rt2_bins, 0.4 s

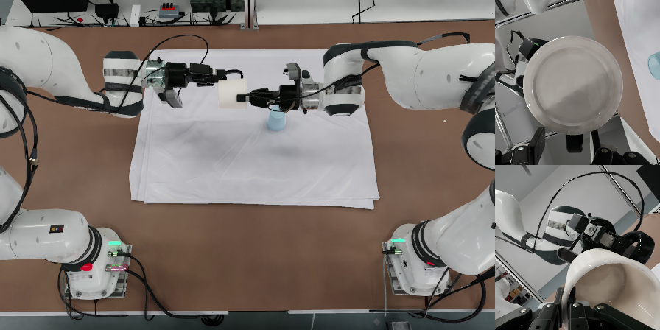R 407 39 282, 3 100 -2, 77 -3 -64, 8. L 491 95 277, -2 -100 -3, 33 2 -94, 50. Camera -110 17 1029, 37 1 -93, -1 -100 -1

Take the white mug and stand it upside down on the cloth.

0 128 128 128 128 128 128 254 128 123 128 128 128 128 112
